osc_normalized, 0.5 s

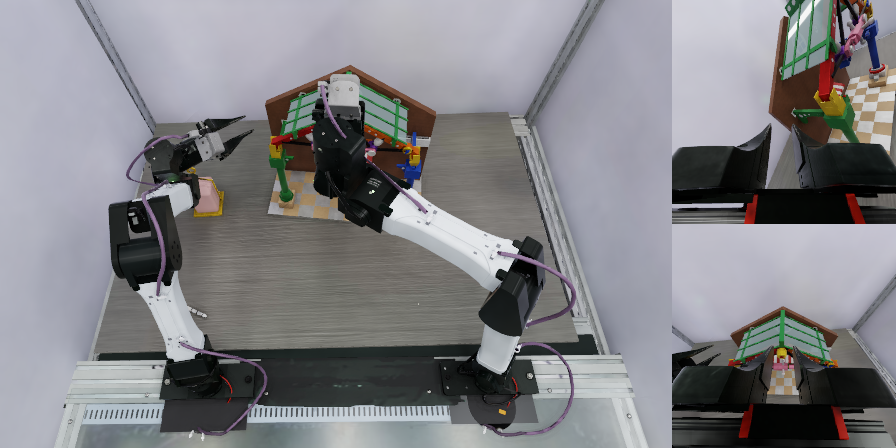R 401 -1 402, 99 -12 0, -12 -99 -1, 29. L 510 221 258, 43 -89 16, -65 -43 -63, 29. Camera -162 7 966, 50 1 -87, -1 -100 -2

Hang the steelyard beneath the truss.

[-0.001, -0.006, 0.016, 0.011, -0.009, 0.002, 0.34, -0.214, 0.160, -0.133, -0.096, 0.293, 0.284, -0.02]
